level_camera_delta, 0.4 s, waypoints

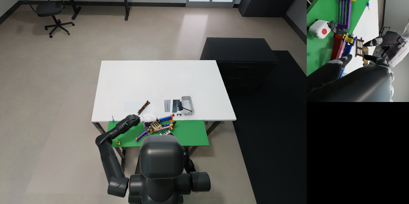R 55 1075 433, -58 46 67, -41 -88 25, 24, tips 2 91 166, 2 134 185, -10 96 122, -27 101 119, -48 106 117. L 24 1083 509, 40 89 -23, 79 -21 57, 53, tips -5 92 166, -4 160 173, 7 110 114, 24 113 115, 42 111 114. Camera 1249, 1 83 56, 100 -1 0

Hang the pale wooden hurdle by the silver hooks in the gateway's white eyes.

R498502503500500499504t500500500i500500500 L517514484498501497453t500500500
